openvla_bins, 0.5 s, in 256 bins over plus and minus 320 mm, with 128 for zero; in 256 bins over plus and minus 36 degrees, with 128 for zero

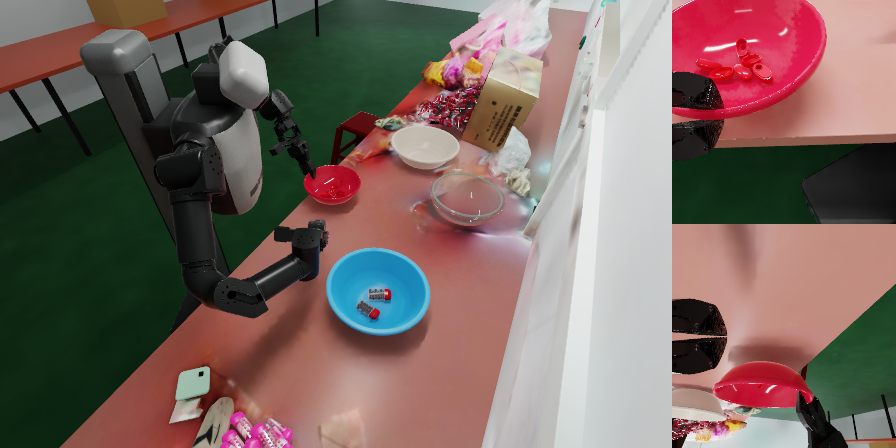R -52 7 1315, 10 -18 98, 7 -98 -19, 0. L -105 -211 1575, 42 82 39, -72 4 69, 7. Camera 1030, 0 -71 -70

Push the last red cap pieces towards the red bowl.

128 128 128 128 128 128 0 150 134 135 129 130 130 0
